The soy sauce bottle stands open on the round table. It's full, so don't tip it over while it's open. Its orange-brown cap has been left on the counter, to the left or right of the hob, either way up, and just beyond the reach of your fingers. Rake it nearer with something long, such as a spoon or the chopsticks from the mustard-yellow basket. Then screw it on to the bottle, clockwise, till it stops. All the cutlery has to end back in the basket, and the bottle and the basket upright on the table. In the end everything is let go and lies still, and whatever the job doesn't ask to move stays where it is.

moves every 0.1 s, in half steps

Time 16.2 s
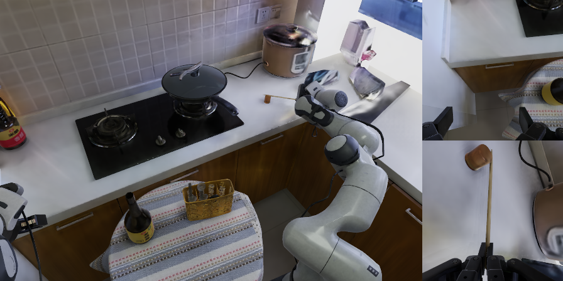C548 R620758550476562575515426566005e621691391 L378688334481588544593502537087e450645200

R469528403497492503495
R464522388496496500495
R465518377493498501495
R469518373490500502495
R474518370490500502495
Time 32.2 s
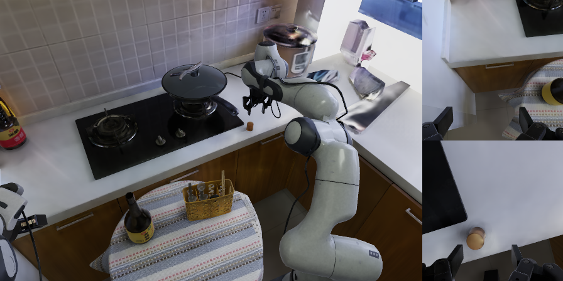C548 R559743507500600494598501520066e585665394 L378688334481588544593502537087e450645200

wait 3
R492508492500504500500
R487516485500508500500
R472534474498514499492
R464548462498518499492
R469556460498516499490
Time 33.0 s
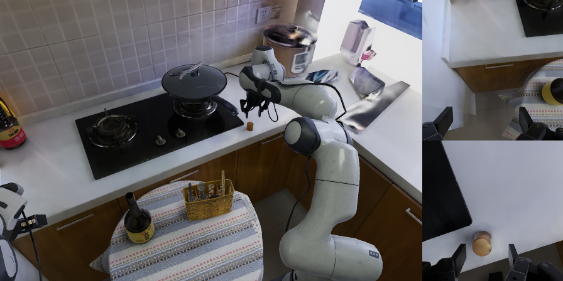C548 R555749506499600495599502516058e585665394 L378688334481588544593502537087e450645200

R479558462498512499500
R495554467497510497495
R508550473497508497500
R514544478499506497500
R514540482499506497500
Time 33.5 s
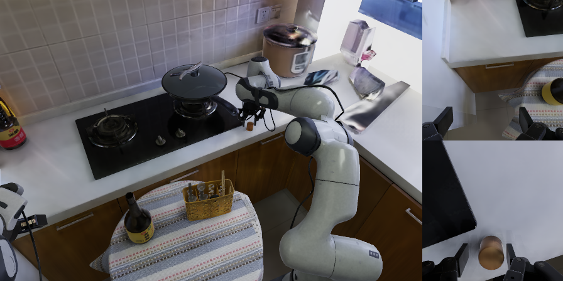C548 R552759503499600495599502513053e586665394 L378688334481588544593502537087e450645200

R512528483499506497500
R510516487499506497500
R507506488
R509502491
R509502491
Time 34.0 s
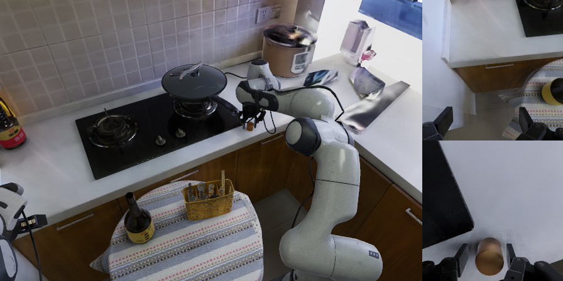C548 R552762503499600495599502513053e586665394 L378688334481588544593502537087e450645200

R509502489
R509502491
R507498490
R504494491
R501492494
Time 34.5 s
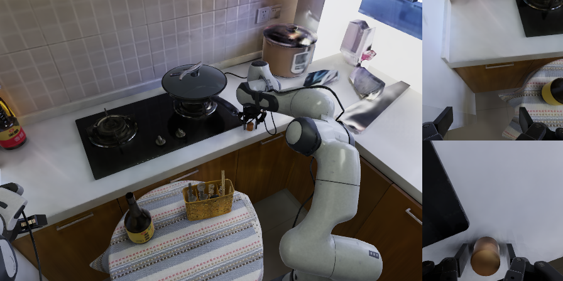C548 R553762502500600495599501511053e586664394 L378688334481588544593502537087e450645200

R500492496
R499496497
hold
hold
R499504502
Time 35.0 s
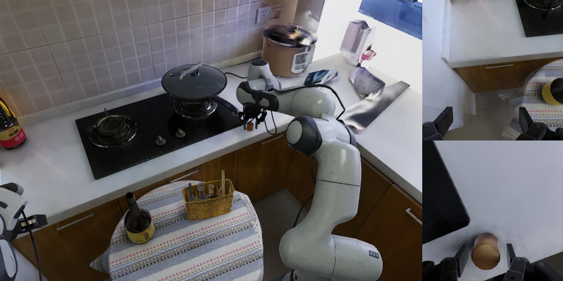C548 R553761501500600494599501511053e586663393 L378688334481588544593502537087e450645200

R498502504
R498502504
R498502504
R498502504
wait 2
R498502504499500502460
R498502504499500502460
R498502504500500500460
R498502504500500500462
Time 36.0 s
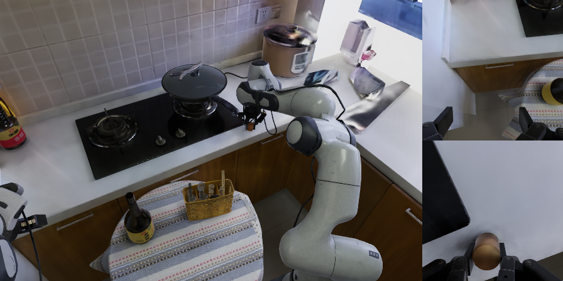C548 R553762501500600494599501510034e587663393 L378688334481588544593502537087e450645200

R498502504500500500466
R498502504500498500466
R498502504500498500466
hold
hold
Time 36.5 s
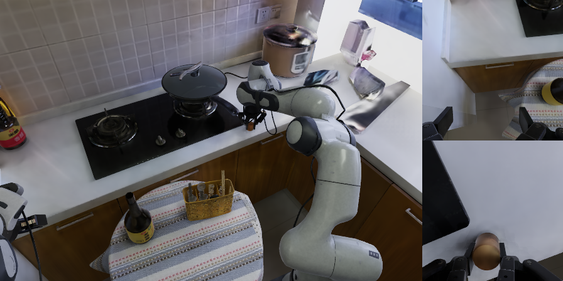C548 R553762501499600494599501510034e587663393 L378688334481588544593502537087e450645200

hold
hold
R502488495 L506506507497504501500
R506474492 L511510514495510502500
R515444480 L523520528488518503500
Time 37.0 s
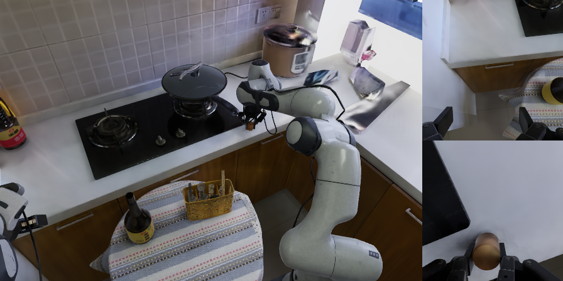C548 R553761502499600495599501511034e587662393 L378689334481588544594503535087e449645200

R523414468 L533530539482524505500
R535384437500492500490 L544542554475532507500
R544364406500486500490 L547548567470538509500
R551362365499476497490 L552552580467546511500
R556370334500470496490 L554556590462550512500
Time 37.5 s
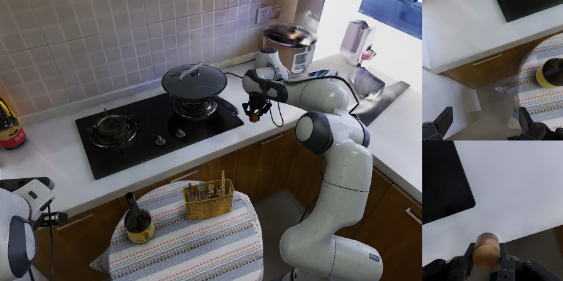C548 R557741496496600497598504519034e590649384 L388696342485593535599510513087e442636206

R545382314501462494490 L556560597459552513494
R536394306503456493490 L557562599459554514494
R513404307506448492490 L556562601459556514494
R499412309507442490490 L556562601459556513500
R474424318507436488490 L554560596466558507500
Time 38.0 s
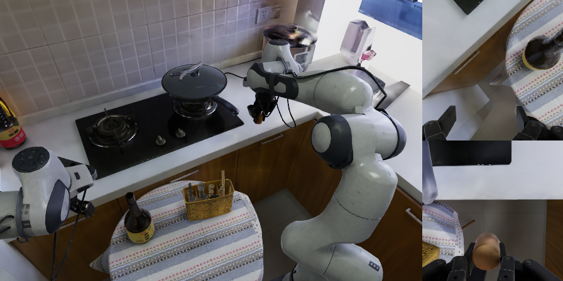C548 R556721472494600497587506548034e590627360 L399706356487597519596517480081e432622226

R459432326507430488490 L552558591471560500500
R439446342507428488490 L545550577483562490500
R428454352506426487490 L540540568491562481500
R419460361503424488490 L535530555499558469494
R410462368502424490490 L532524547504554462494
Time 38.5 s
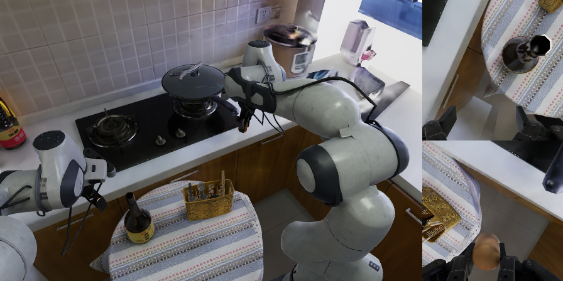C548 R534706445496600499547503588034e573617334 L409716370501599512579506439077e424616246

R406462375502424490490 L527518538510550458494
R405464379503424493490 L527514534513546456500
R403468383503424493490 L522512529516544454500
R404470385503424493490 L521510527517542453500
R403474389503424493490 L518508523516540450500
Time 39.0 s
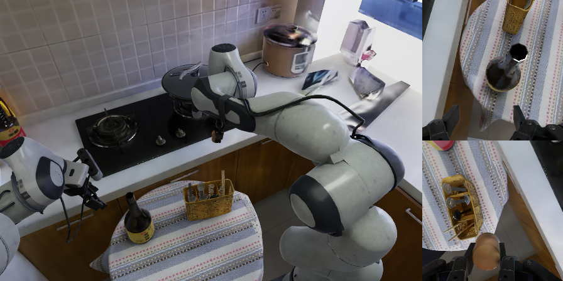C548 R508698425497600500493500600034e567617321 L413718374533593516557494418074e418616253

R398474394501424492490 L517506521516540450500
R394474398501424494490 L515502520516538450500
R392476404501424494490 L513502521516538448500
R389482409500422496490 L513502521516538448495
R387488415501422494490 L511504525516538448495
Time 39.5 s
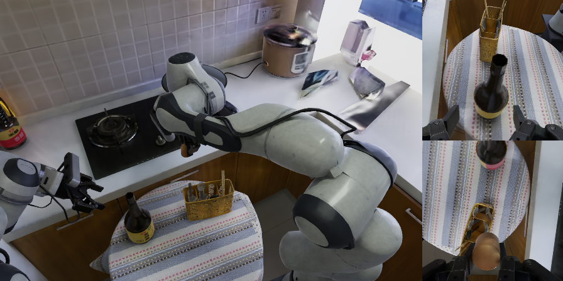C548 R482693404497600500443498582034e565617318 L415718374566574513531489406071e414616265

R385494423501422494490 L508506526517538451494
R380498430499422493490 L506508527517538451500
R377502432499422493490 L504512526517536453500
R372502434496422494490 L500516524514534454500
R367504435495422496490 L501530522513530456500
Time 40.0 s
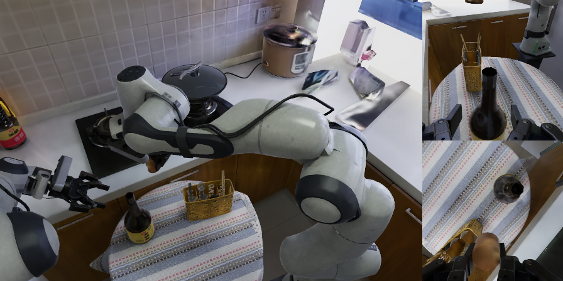C548 R456690387498600502409498541034e563619333 L418718376587549502505495400067e413622288

R362504432495420496490 L504542521514528458500
R384528446495434496490 L507552518509520469500
R406550456495448496490 L509556515505514478500
R449560482498468495490 L508544512503506488500
R484556502502484495490 L507530510501502492500
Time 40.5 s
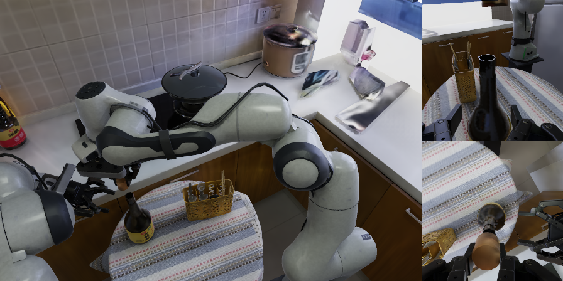C548 R435697375498600496400498505034e553628352 L419729377593537493493499400067e410632305

R505534513507494494490 L503510508503500493500
R510514517511498496490 L501498507502498495500
R509502515512498497490 L499494506502498495500
R510500513512500497490 L499494506502498495500
R510500513512500497490 L499494506501498494500
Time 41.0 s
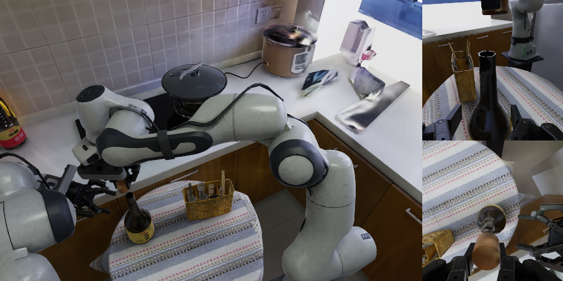C548 R434699376499600495400499503034e552630355 L420730378593537493492499400067e410633306

R511502514511500496490 L502494505501498494500
R510502511510500498490 L500496504
R510502507508502497490
R511500505
R510502502
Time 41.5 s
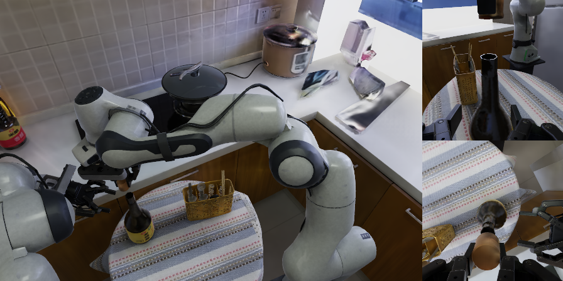C548 R434699378500600499400500502034e551630354 L419729378594534494493500400067e409633306

R509502500
R507502499
R503502497
hold
hold
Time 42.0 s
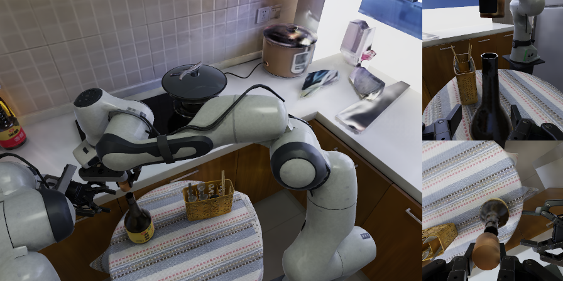C548 R436699377501600501400501503034e552629353 L420729378594534493493500400067e409633307

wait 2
R497514501 L510502498
R497526503 L519506496
R496550505 L540514494
R495568507 L556522492
R496568505 L573532489501498503494
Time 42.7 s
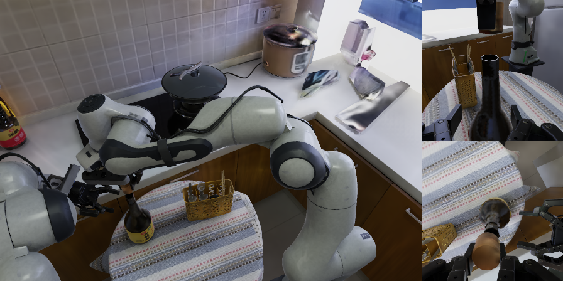C548 R436706378501600501400501504034e552629353 L424731379594533492492500400067e410634307

R495562502 L583536486501498503494
R491546500 L577532484501496503491
R489536500 L567522482
R487530499 L551514483502496505494
R487530499 L542506484502496505500
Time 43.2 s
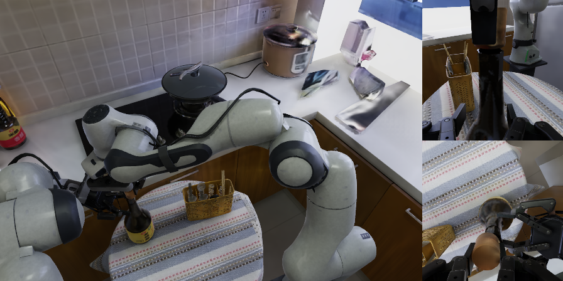C548 R437713379502600502400502504034e552630354 L435737378594532491491499400058e413634308

R487536499 L531498485502496505500
R491548496 L522494486503496503500
R495556496 L515492487503494503500
R499560497 L512492488502494505500e498476466
R497546497 L510494487502494505500e498476466
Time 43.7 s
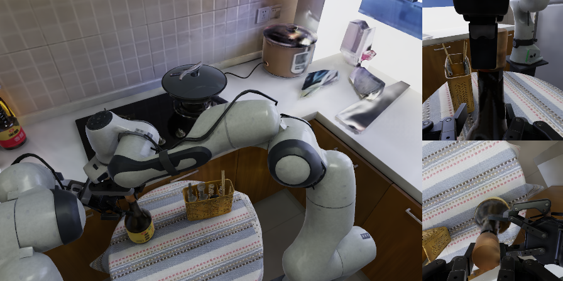C548 R436719379500600501400500504034e552630355 L437738378594533492492499400055e414633307

R495528498 L510492487503496503500
R495514498 L507488484
R497510497 L504490486
R497510497 L500496489
R497510497 L498500495
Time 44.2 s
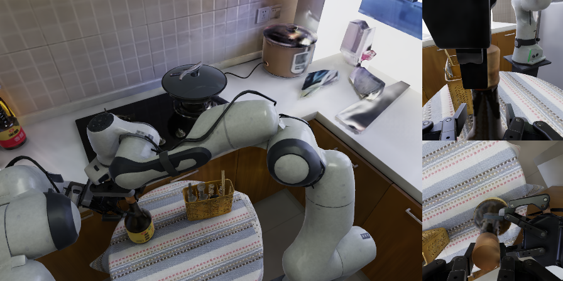C548 R436720379500600501400500504034e551631356 L439736376594534495494501400055e414630303

R497510497 L499504497
R497510497 L497506501
R497510497 L497506501
R499510497 L497506501
R499510497 L497506501
R499510497 L497506501
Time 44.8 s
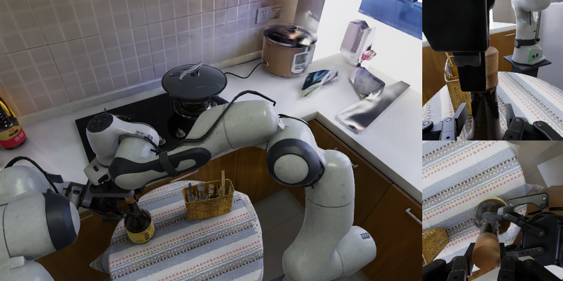C548 R435720379500600501400500504034e551631356 L439736376594534495494501400055e414630303

R499510497 L497506501
R499510497 L497504503
R501510498 L497504503
R501510498 L498504505
R501510498 L498504505
R501510498 L498504504
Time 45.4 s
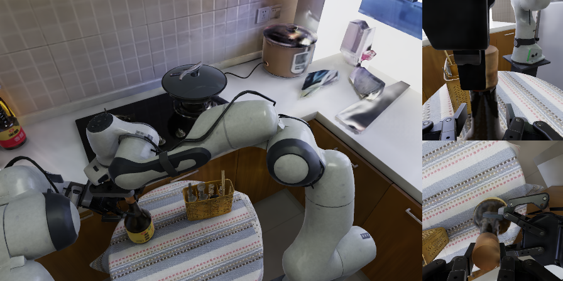C548 R435720379500600501400500504034e551631356 L438736376594534494493501400055e414630303

R501510498 L499504502
R501510498
R501510498
R501510498
R501510498 L501496498
R501510498 L501496498
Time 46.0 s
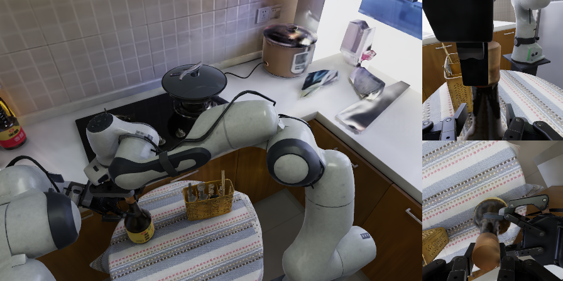C548 R435720379500600501400500504034e551631356 L438737377594535494493500400055e414631304

R501510498496514498490 L501496498500500500460
R500510500496528498490 L501496498500500500460
R502510501496554498490 L501496498500500500460
R503510499496574500490 L501496498500500500463
R501510498496586500490 L501496498500500500466
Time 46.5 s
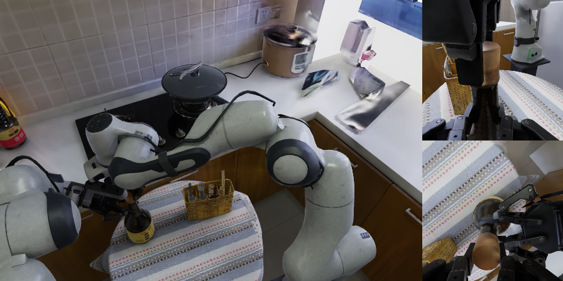C548 R436721379501600502405500531034e551631356 L438737376594535494493500400034e414631304

R501510498495592502490 L501496498500500500466
R501510498497582503490 L501496498500500500466
R501510498497570503490 L503496499
R500510500497546503490 L503496499
R500510500497526503490 L503496499
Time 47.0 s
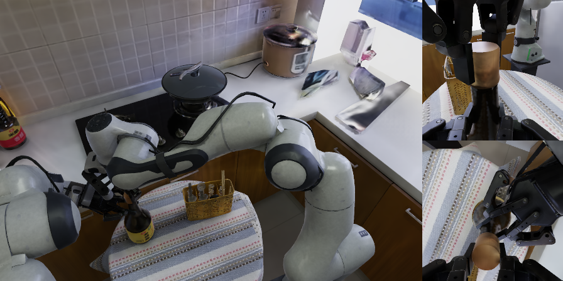C548 R436721379502600501427500569034e550630353 L438737376594535494493500400034e414631304

R498508499497514503490 L503496499
R498508499497508503490 L503496499
R498508499496506505490 L503496499
R498508499496504505490 L503496499
R498508499496504505490 L503496499
R498508499496504505490 L503496499
R498508499496504505490 L503496499
R498508499496504505490 L503496499
R498508499496504505490 L503496499
R498508499496504505490 L503496499
R498508499496504505490 L503496499
R500510500496516505490 L503496499
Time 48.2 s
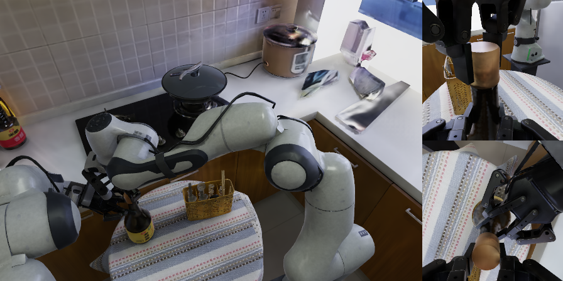C548 R436721379502600501430500572034e550630353 L438737376594535494493500400034e414631304

R500510500496528505490 L503496499
R501510498496554505490 L503496499
R501510498498574504490 L503496499
R501510498498588504490 L503496499
R501510498498594504490 L503496499
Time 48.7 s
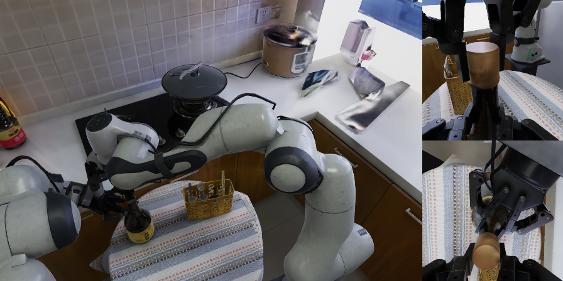C548 R436721378502600501463500593034e550629351 L438737377594535494493500400034e414631304

R501510498498584505490 L503496499
R500510500498572505490 L503496499
R497508501498546505490 L503496499
R497506501499524506490 L501496498
R497506501499510508490 L501496498
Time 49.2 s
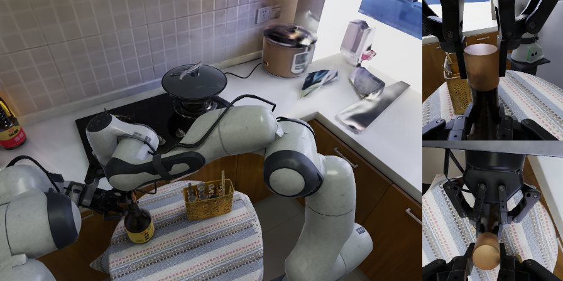C548 R437721378503600501497499600034e549629349 L438737377593535493493500400034e414631304

R497506501499506508490 L501496498
R497504501497504507490 L501496498
R497504501497504507490 L501496498
R497504501498504505490 L501496498
R497504501498502505490 L501496498
R497504501498502505490 L501496498
R497504503498502505490 L501496498
R497504503498502505490 L501496498
R497504503498502505490 L501496498
R497504501498502505490 L501496498
R500504500498516505490 L501496498
R501504498498528505490 L501496498
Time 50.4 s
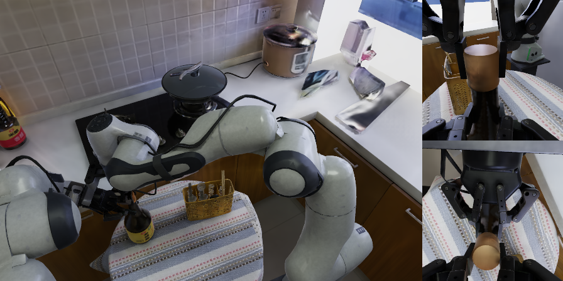C548 R437721378503600501501499600034e549628349 L438737377593535493493500400034e414630304

R501504498499558506490 L501496498
R501504498499580506490 L501496498
R499502497499596506490 L501496498
R498500499499602506490 L501496498
R498498499501606507490 L501496498
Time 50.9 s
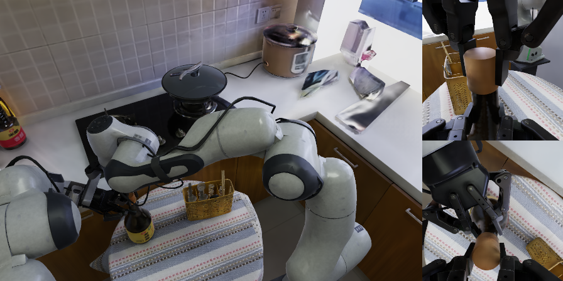C548 R437722377504600500552498585034e549628347 L438737376593535494493500400034e414630304

R497498501500608509490
R499498502500608509490
R498498504501608507490
R500498504501608507490
R499498506501608507490
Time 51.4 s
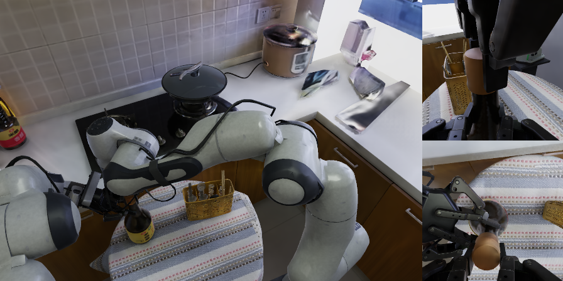C548 R436722376503600500595497532034e548627344 L438737376593535494493500400034e414630304

R499498506499608506490
R500498509499610506490
R502498510499596506490
R502498510499580506490
R503498512499554506490 L499500506
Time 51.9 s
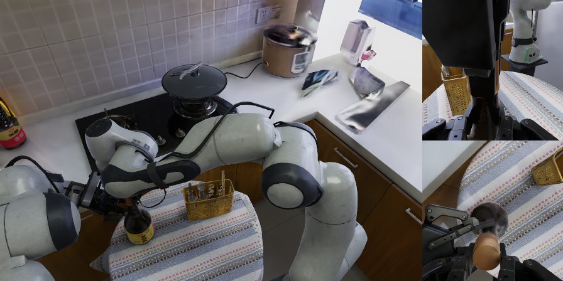C548 R435722375503600500597498474034e547627342 L439736375594535492492500400033e414630303

R505496513499532506490 L499504508
R505496513499518506490 L497506507
R505496513499512506490 L497506507
R505496513499510506490 L497506507
R505496513498508505490 L497506507
